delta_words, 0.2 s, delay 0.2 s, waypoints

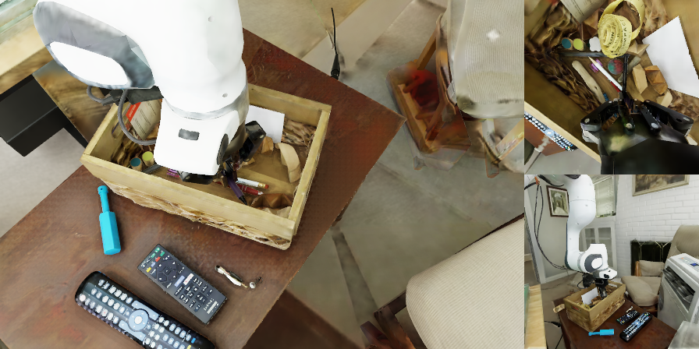R -57 504 253, 2 100 -1, 84 -1 54, 9. Camera 545, -1 89 45, 100 1 0

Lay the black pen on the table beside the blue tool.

R up 10 away 1 tipright 1 close 9
